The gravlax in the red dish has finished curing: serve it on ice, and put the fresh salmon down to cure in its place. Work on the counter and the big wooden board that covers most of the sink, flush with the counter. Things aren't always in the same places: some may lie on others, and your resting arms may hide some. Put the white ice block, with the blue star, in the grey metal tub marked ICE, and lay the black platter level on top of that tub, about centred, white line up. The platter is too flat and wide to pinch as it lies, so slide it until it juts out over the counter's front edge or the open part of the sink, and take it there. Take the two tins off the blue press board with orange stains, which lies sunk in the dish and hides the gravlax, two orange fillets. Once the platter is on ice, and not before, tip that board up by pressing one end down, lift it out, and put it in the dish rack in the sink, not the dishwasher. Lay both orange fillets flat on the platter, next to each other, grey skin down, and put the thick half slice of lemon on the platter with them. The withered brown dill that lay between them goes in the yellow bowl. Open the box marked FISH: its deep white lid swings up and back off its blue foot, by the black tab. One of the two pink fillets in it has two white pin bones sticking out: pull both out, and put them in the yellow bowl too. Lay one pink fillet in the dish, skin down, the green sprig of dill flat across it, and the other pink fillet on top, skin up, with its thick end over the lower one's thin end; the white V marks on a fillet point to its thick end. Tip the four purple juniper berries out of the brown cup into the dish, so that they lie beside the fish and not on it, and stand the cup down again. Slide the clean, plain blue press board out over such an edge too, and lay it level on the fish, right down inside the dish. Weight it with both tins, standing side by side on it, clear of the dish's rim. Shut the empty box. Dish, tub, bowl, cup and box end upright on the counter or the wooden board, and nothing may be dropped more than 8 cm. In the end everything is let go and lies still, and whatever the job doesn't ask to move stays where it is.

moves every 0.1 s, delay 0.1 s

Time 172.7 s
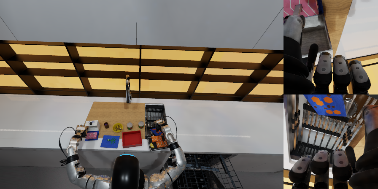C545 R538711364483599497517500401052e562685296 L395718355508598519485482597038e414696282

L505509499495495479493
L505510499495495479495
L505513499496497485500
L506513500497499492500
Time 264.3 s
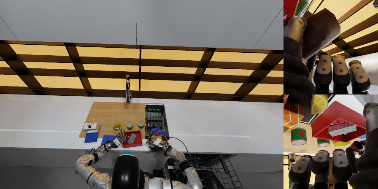C545 R523711327446584500556537426056e572677268 L471719350543545578572431500035e419694294

L499504504479500493490
L500504504477500492490
L499502503477500492490
L500501503477501492490
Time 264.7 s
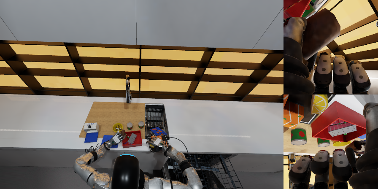C545 R523711327446584500556537426056e572677268 L470721351547559566567428517035e418691294

L500500503477501492490
L500500503477500492490
L498498503478499492490
L498495503478500492490
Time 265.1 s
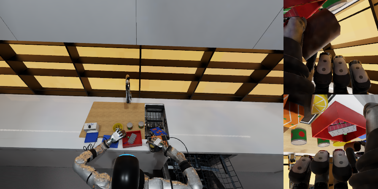C545 R523711327446584500556537426056e572677268 L470721352554570547560429536035e418688294

L498493503478500492490
L499493503478500492490
L499492502478500492490
L499492502478500492490
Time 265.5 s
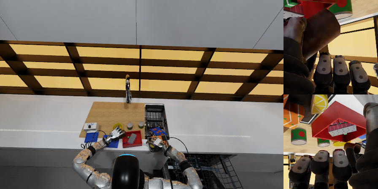C545 R523711327446584500556537426056e572677268 L470719353560576525554438557035e418685295

L500489501479500492490
L500488502480500492490
L495490505486493490490
L489494509492485489490
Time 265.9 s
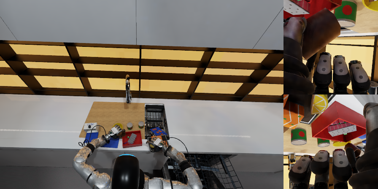C545 R523711327446584500556537426056e572677268 L469717354566575510549447570035e419684296

L485498511496480489490
L486499511497480489490
L485499512498479489490
L484498512498479489490e496507492
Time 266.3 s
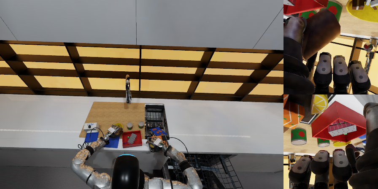C545 R523711327446584500556537426056e572677268 L464718357571567521525448582035e417685293

L484498512498479489490e496508493
L483497513499479489490
L484494514500479490490
L483497512499479490490
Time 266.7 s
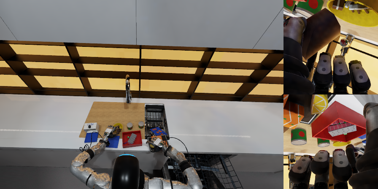C545 R523711327446584500556537426056e572677268 L458719361571559537497450586035e416687291

L484499511498479490490
L484500511498479490490
L484500511498479490490
L484500511498479490490
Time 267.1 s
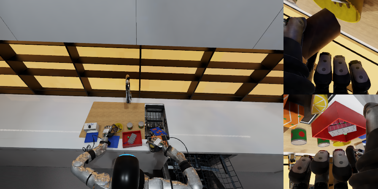C545 R523711327446584500556537426056e572677268 L452719364566553554469454583035e416689292

L484500511498480490490
L483500511498480490490
L483500511498479490490
L482500511498479490490
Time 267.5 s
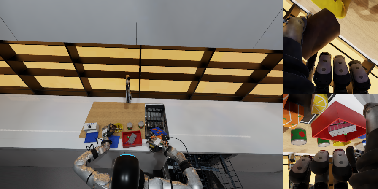C545 R523711327446584500556537426056e572677268 L447721368557547567444463574035e418691294

L480500511498479490490
L480499511498479490490
L481499512498478490490
L481499512498478491490
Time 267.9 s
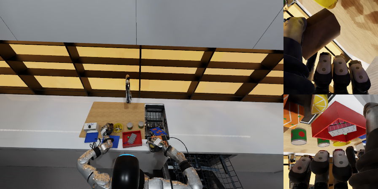C545 R523711327446584500556537426056e572677268 L441722371544544578423474558035e421694297

L480497512498478491490
L479497512498479491490
L480497512499479491490
L480497512499479491490
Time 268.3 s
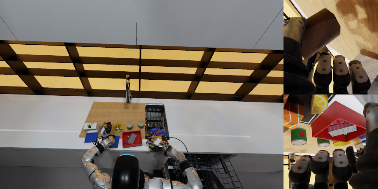C545 R523711327446584500556537426056e572677268 L435723375528543586408486537035e426696302

L480502512499479491490
L482506510499481492490e521508512
L485505508499485495490e517507509
L488503505501491499490
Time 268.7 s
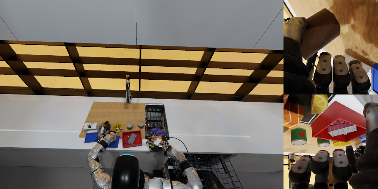C545 R523711327446584500556537426056e572677268 L430727378512544589401499514035e432698306

L492503503501496501490
L497503504
L500503504
L500504503502501502490
